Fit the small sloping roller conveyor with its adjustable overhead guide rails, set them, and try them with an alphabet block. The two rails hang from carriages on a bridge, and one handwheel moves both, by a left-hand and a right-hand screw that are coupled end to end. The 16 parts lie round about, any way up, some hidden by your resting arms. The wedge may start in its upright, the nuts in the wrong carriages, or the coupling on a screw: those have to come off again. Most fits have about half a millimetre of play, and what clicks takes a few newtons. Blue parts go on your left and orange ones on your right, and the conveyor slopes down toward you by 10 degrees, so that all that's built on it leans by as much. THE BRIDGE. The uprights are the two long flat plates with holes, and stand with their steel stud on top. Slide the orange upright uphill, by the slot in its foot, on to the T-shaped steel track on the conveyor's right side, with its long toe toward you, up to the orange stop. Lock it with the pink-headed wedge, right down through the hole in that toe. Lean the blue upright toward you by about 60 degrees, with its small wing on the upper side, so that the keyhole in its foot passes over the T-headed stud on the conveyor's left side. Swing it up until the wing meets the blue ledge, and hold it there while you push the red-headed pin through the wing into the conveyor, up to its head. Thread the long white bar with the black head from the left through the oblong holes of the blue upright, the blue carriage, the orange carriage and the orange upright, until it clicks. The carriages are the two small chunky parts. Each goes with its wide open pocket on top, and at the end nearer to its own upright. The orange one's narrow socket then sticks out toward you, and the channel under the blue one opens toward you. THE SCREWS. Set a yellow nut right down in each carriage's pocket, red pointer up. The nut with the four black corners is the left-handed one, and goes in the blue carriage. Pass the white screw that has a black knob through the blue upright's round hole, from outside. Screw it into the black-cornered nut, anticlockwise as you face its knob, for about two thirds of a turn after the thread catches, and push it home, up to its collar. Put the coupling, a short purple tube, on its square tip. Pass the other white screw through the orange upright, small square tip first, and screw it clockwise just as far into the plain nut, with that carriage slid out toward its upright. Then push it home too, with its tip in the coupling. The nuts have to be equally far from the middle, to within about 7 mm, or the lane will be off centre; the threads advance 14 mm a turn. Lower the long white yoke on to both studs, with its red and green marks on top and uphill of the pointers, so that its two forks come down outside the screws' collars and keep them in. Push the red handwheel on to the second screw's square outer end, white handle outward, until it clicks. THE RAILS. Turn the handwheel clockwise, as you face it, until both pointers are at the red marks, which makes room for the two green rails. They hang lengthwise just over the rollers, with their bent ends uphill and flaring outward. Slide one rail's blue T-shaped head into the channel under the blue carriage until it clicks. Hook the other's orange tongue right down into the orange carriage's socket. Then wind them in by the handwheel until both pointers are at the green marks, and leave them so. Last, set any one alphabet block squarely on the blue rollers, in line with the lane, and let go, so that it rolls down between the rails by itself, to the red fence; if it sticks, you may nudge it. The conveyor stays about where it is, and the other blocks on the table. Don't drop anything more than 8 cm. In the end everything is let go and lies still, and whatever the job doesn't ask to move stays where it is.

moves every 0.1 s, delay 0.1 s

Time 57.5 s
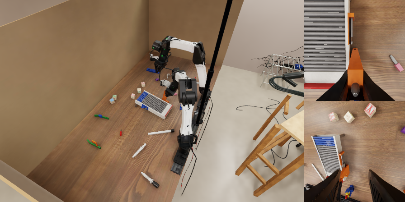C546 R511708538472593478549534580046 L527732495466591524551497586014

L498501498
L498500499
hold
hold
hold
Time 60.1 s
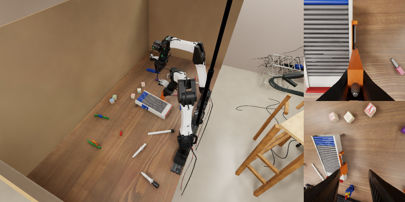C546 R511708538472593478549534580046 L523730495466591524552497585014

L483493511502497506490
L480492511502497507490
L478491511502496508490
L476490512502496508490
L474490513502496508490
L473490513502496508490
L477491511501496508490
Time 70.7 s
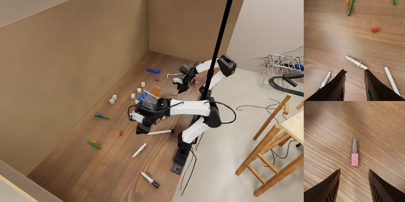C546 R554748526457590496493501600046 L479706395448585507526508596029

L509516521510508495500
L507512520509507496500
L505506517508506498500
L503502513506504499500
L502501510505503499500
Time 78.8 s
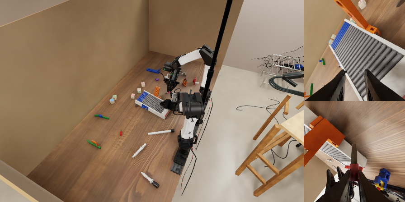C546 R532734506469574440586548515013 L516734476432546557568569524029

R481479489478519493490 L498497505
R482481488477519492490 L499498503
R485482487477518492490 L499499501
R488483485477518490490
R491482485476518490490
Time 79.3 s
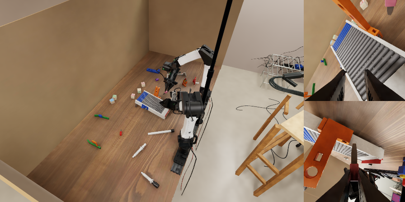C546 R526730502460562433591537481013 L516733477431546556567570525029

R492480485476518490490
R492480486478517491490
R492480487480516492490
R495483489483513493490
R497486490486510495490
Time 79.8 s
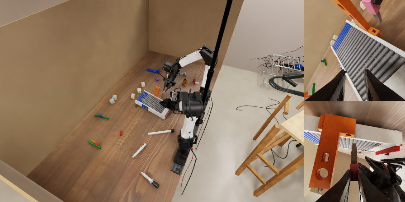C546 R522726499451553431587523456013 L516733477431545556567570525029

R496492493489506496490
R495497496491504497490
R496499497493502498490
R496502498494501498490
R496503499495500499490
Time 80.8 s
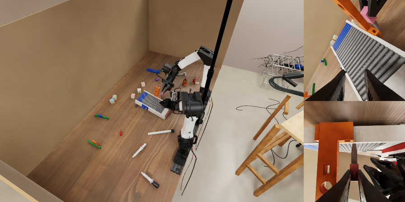C546 R519731499451552430586512450013 L516733477431545556567570525029

R493490502499499505490
R493489502499499505490
R493489502499499505490
R493489502499499505490
R494491502499499504490
R496494501499499503490
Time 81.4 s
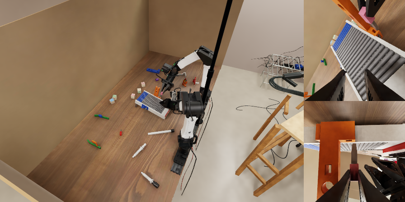C546 R518729499450550429586515450013 L516733477431545556567570525029

R498497501
hold
hold
hold
hold
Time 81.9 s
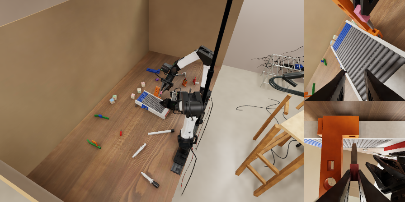C546 R517728499450549428586516451013 L516733477431545556567570525029

R499503501
R498505501500501500490
R498506502
R499507502
R501507500
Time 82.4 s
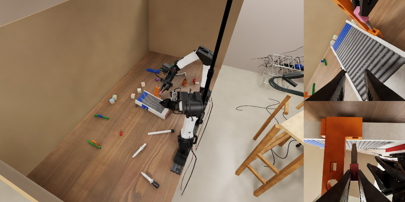C546 R516729500449548429586517451013 L516733477431545556567570525029

R501505500
R502504500
R502504500
R502504500
R502503500
R503503500
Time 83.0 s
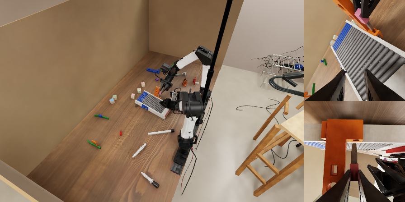C546 R516730500449548429585518451013 L516733477431545556567570525029

R503503499
R503503499
R503503499
R503503499
R502502500
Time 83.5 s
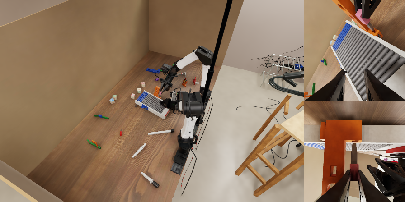C546 R516730500450548428585516451013 L516733477431545556567570525029

hold
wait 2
R500502501
R500503501
R499505501500501500490
R499508501
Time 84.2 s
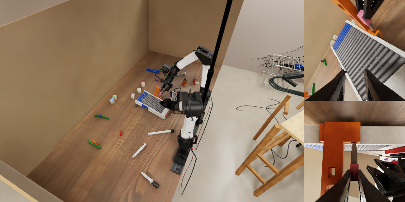C546 R516731500449548429585517450013 L516733477431545556567570525029

R499510501
R500511501500501498490
R500509501
R500509501
R499510502
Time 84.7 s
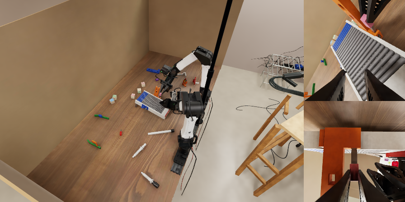C546 R516733500448548429585517450013 L516733477431545556567570525029

R499510502
R499511502
R499511501
R499511501
R500511501
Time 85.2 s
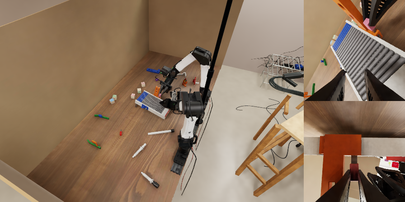C546 R515737500448548429585517450013 L516733477431545557567570525029

R500512501
R500512501
R501512502501501497490
R502512503502501496490
R503513503503501495490
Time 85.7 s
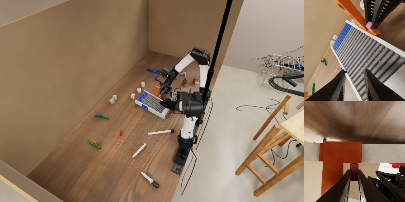C546 R515739501448548429585517450013 L516733477431545557567570525029

R504515504504502494490
R504518505505502493490
R505519506505502493490
R505518505505502493490
R504517505505502494490
R504517506505502494490
R504517505505502494490
R504517505505502494490
R504516505505502494490
R504516505505502494490
R504516505505502494490
R502501506504500500514 L494498490502496496500
R500486507502498506508 L488497479504492492500
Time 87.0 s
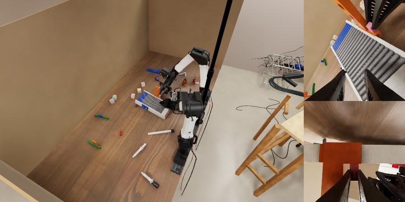C546 R515739501448548429585517450015 L516733477431546556567570525029

R500485507502498506505 L490495480505493492500
R498481515506495510500 L487491473508490490500
R500479523509492511500 L487497462506488487500
R498480525511492513500 L488499463506489488500
R490486530517489515506 L487493465508488487500
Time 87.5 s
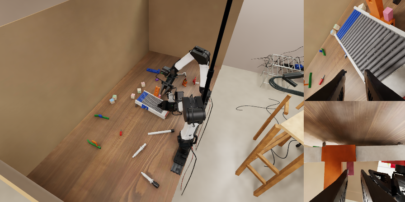C546 R519737508451552430586519453022 L510730466431553549572558538029

R490495532520488511506 L485493463507487486500
R490499531520489509500 L486492468507489488500
R490499534521488509505 L486486472510489489500
R491499536522486509505 L486485469509489488500
R491499534520487509500 L487484474509489489500
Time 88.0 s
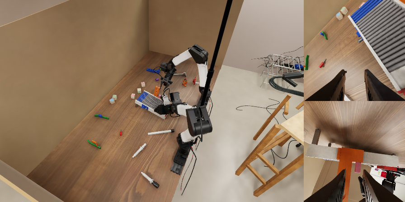C546 R518738519457562435590530469031 L503727450432562539572544554029

R492499534520486509506 L487481475510489489500
R493498534520485507506 L486482472509489488500
R492497532519487507500 L488485474508490490500
R492498534519487508506 L488483475509491490500
R493498535519486507505 L488484471508491489500
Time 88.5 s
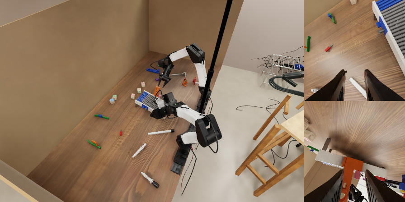C546 R517739531462572442592539489040 L497723437436570531566530569029

R494498532517487506500 L489485474508492491500
R493498533518487506505 L490483476508493491500
R493497534519486506505 L489484473507493490500
R493497532518487505500 L490484476506494492500
R494498534518487505506 L489484476506494492500
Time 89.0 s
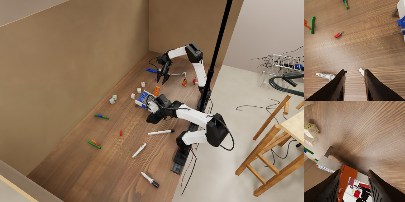C546 R516739541466580450590543508046 L491718424440576525556517581029

R494498535519486505506 L489487472506493490500
R494497533517487505500 L489490475505494490500
R495497532517487505506 L489490476505494491500
R495497533517487505506 L489489473505493491500
R494497532517488504500 L488487472505492492500
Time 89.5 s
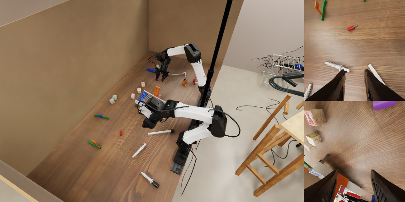C546 R515740552468587461585544528056 L486715410448583520543505590029

R492496538520486505505 L486486473504492493500
R490496544522485506505 L485486473503492494500
R491496548524483506500 L490490482501495496500
R491496550525482506500 L496494493
R492495549525482506500 L501497500
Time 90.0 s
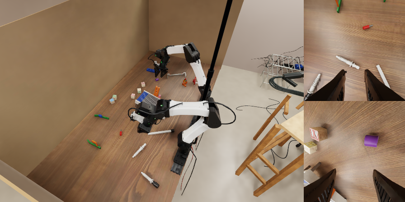C546 R513741567469592476577539551061 L480710400452586516531499595029

R491495549525482506500 L502498500
R492495549525482505500 L502499500
R492495548525482505500 L502499500
R492494547525481505500
R491493547525481504500
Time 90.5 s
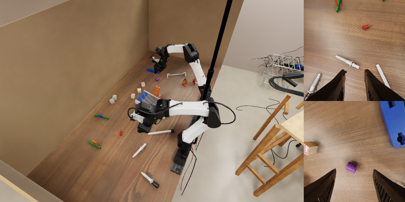C546 R511742586464593498559525576061 L481710401453586517532499595029

R490492546525481505500
R489492545524482505500
R491494542522484504500
R493495538519487503500
R494495531516490503500
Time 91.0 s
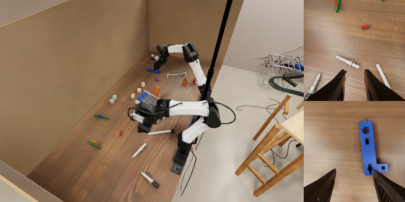C546 R508744602457589514543507590061 L481710401453586517532499595029

R492498522511493502500
R491501515508495501500
R490504511505497501500
R490502510505497501500
R489499509505498502500
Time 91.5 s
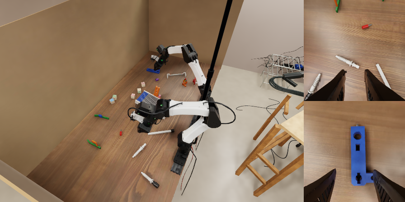C546 R508748605456589516539503592061 L481710401453586517532499595029

R488497510505498502500
R488497509504498502500
R488499508504498502500
R489497507504498502500
R490493506504498502500
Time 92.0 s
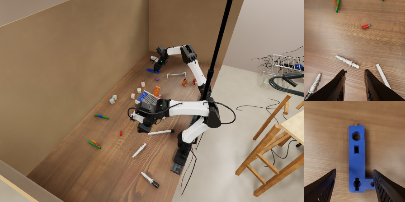C546 R507751606456588516538502592061 L481710401453586517532499595029

R491491505504499502500
R491490505504499502500
R491491505504499502500
R491491504504499502500
R493491505503499501500
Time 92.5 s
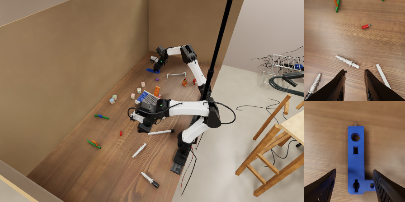C546 R506750607455588518539501592061 L481710401453586517532499595029

R495493504
R497497501
R500503497
R500505496
R500504496
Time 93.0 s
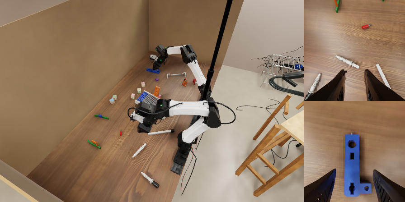C546 R505748609454587520538499592061 L481710401453586517532499595029

R500503497
R499501498
hold
hold
hold
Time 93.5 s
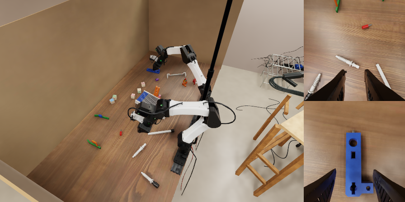C546 R505748608455587519538499593061 L481710401453586517532499595029

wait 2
R496506500499500501500
R493511500
R492512500
R490509502500500503500
R490504505501500504500
R491502505500500504500
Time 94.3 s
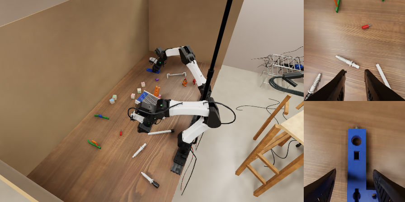C546 R504754608455588518537500593061 L481710401453586517532499595029

R492501504
R492501504500501503500
R491501504500501503500
R490502504500501503500
R491501504500501503500
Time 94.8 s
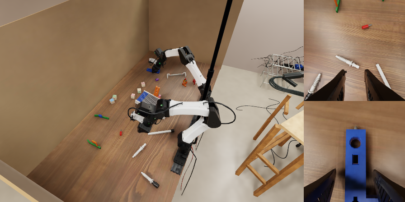C546 R502757609455588517537500593061 L481710401453586517532499595029

R493499504501501503500
R495498504501500502500
R496498503501500502483
R497498502501500502483
R497498502501500501492
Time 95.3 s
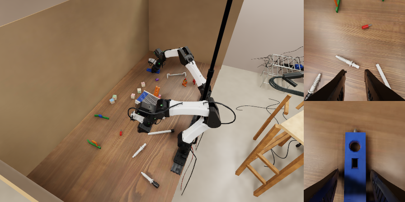C546 R501757609455587518537500593045 L481710401453586517532499595029

R498499502
R498499501
R498499501
R498499501500500501494
R499499501500500501494
hold
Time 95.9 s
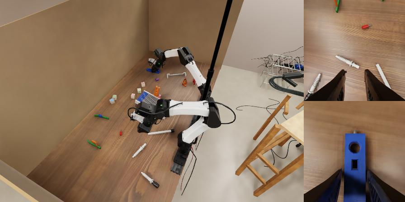C546 R501757609454587519537500593039 L481710401453586517532499595029

hold
hold
hold
R500499500500500500461
R500499500500500500461
R500499500500500500469
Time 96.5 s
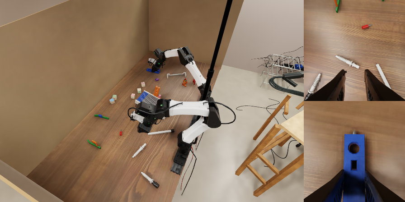C546 R501757610454587519537499593032 L481710401453586517532499595029

R500499500500500500469
R499499500500500500469
hold
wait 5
R500485498501499501490 L497497509502504502500
R500470497502498501490 L493494519503508503500
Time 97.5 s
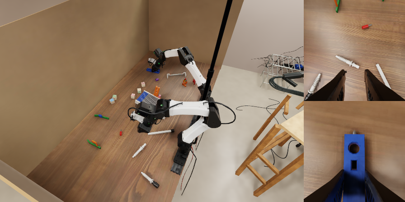C546 R501757609455587518537500593032 L481710401452586518532499595029

R499464497503497502490 L493494522503509504500
R498462487507492506490 L491492533505513505500
R497461479511487510490 L491493541506516504500
R498465474510486510490 L492493540506515503500
R499469470509485510490 L494494542506516502500
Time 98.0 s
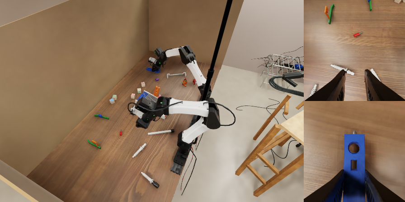C546 R501750605448583520530496595032 L477706411449581528545497589029

R500473468509485510490 L495494545506517503500
R501476469508486509490 L496495544506516503500
R501473468509486510490 L499495545507517502500
R501471467511486511490 L501494547507517502500
R502472468510487510490 L502494545506517502500
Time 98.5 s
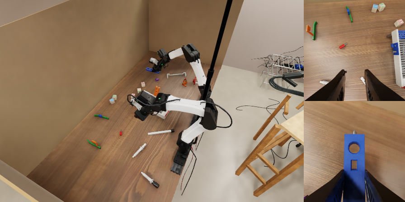C546 R500744594434573520515487598032 L476702428451575545562494578029

R502473467510486510490 L505494546506517502500
R503474466510486510490 L507494547506518502500
R504477467510486509490 L508495545506517502500
R503476466510486510490 L510495546506517502500
R503475465511486511490 L513495547507518502500
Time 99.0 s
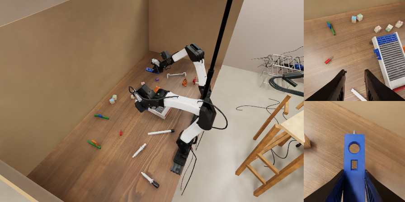C546 R500739585424563518504477597032 L477698443457569558575493565029

R504477466510486510490 L513495545506517501500
R504478465509486509490 L516495544506518501500
R504478465510486510490 L518494546506518501500
R505479466510487510490 L519495543506517501500
R505479465510486510490 L522495543506518501500
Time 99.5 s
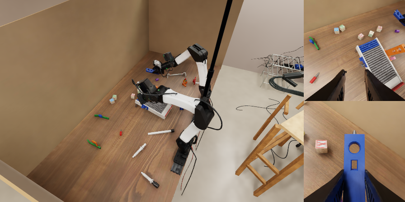C546 R499732575414550512493465593032 L483694459467562571587492548029

R506479465510486510490 L524495543506518501500
R506480466510487509490 L525496542506518500500
R506480465510486509490 L527496541506518500500
R506480464511486510490 L529496540506518500500
R506481466510487510490 L529496539505517501500
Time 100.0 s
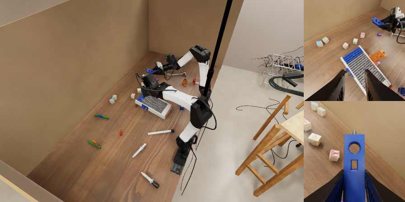C546 R499726564407538504485452587032 L491690474480555581595491529029

R507481464510487509490 L531496538505517501500
R507481463511486510490 L533497538505518501500
R507481466510487509490 L531498535505516500500
R508481463511486510490 L519507533503511499500
R509480459513484512490 L509516532500506498500
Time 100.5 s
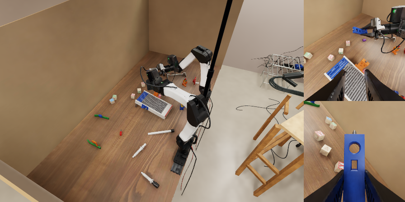C546 R499719552403524492478438575032 L501687488494548588599493510029

R509478454514483513490 L504517523499504497500
R510479453514482513490 L504514514498502497500
R510480453514482513490 L503506508
R510482454514482512490 L503504507
R509481455514482512490 L503504507
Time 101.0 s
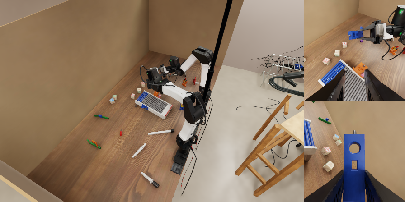C546 R499711536404509473476422558032 L502690491496549587599492509029

R508479457515483514490 L503506507
R509478457515483515490 L502505506
R510482459514484513490 L501504503
R510490469510489508490 L501501502
R510490474509491507490
